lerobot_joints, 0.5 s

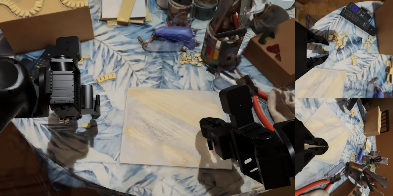R joints -16 -31 15 -128 -93 71 -63, 459 -138 51, 69 19 -70, 26 -97 0, 0. L joints -72 36 -67 -79 142 54 79, 541 157 42, 26 -1 -96, -6 -100 0, 35. Camera 150 59 697, 53 -9 -84, -16 -99 0
{"right_j1.pos": -16.3, "right_j2.pos": -31.5, "right_j3.pos": 14.7, "right_j4.pos": -127.8, "right_j5.pos": -92.6, "right_j6.pos": 70.6, "right_j7.pos": -63.3, "right_grip.pos": 0, "left_j1.pos": -72.1, "left_j2.pos": 36.4, "left_j3.pos": -67.1, "left_j4.pos": -79.2, "left_j5.pos": 141.8, "left_j6.pos": 54.4, "left_j7.pos": 78.7, "left_grip.pos": 37}

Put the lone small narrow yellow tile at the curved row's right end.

{"right_j1.pos": -16.3, "right_j2.pos": -31.5, "right_j3.pos": 14.7, "right_j4.pos": -127.8, "right_j5.pos": -92.6, "right_j6.pos": 70.7, "right_j7.pos": -63.3, "right_grip.pos": 0, "left_j1.pos": -72.2, "left_j2.pos": 37.4, "left_j3.pos": -69.7, "left_j4.pos": -79.3, "left_j5.pos": 138.5, "left_j6.pos": 55.6, "left_j7.pos": 72.7, "left_grip.pos": 36}
